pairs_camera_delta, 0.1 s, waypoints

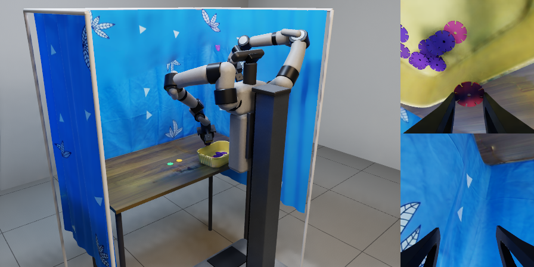R 174 -324 2012, 0 51 86, -92 33 -20, 59. L 42 48 2005, 10 81 58, -98 16 -6, 30. Camera 824, 0 -94 -34

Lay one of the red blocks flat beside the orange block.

R: position x=+0 y=+0 z=+0 rotation rx=-0.4 ry=+0.1 rz=-0.3 grip=+1 | L: position x=-19 y=-2 z=+6 rotation rx=-1.1 ry=+5.9 rz=+4.3 grip=-6
